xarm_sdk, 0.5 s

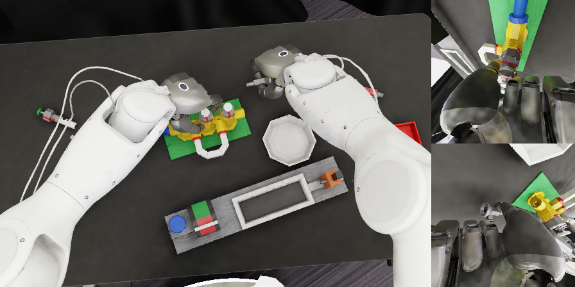R 614 -135 31, -1 16 -99, -100 -2 1, 9, tips -44 -90 193, -43 -106 194, -28 -76 99, -8 -78 92, 10 -84 81. L 524 3 71, -9 -16 -98, 81 -59 1, 30, tips -44 81 199, -43 121 200, -19 77 101, 2 79 94, 19 86 84. Camera 241 7 956, 25 -2 -97, -10 -100 0
right.set_servo_cartesian([613.8, -135.1, 30.7, 179.5, 9.4, -89.0])
right.set_gripper_position(81)
right.move_thumb(-44.0, -90.3, 193.3)
right.move_index(-43.4, -106.4, 193.9)
right.move_middle(-27.8, -76.2, 99.2)
right.move_ring(-7.8, -78.0, 92.4)
right.move_little(10.2, -84.1, 81.3)
left.set_servo_cartesian([524.4, 3.2, 71.3, 179.1, 10.4, 54.0])
left.set_gripper_position(266)
left.move_thumb(-43.8, 80.6, 198.9)
left.move_index(-43.1, 121.0, 200.0)
left.move_middle(-18.6, 77.5, 101.1)
left.move_ring(1.5, 79.4, 94.4)
left.move_little(19.5, 85.8, 83.7)

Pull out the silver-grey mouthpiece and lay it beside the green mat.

right.set_servo_cartesian([628.7, -121.7, 20.5, 179.7, 8.1, -91.3])
right.set_gripper_position(0)
right.move_thumb(-44.1, -90.0, 193.5)
left.set_servo_cartesian([524.4, 2.9, 71.4, 179.2, 10.4, 53.9])
left.set_gripper_position(0)
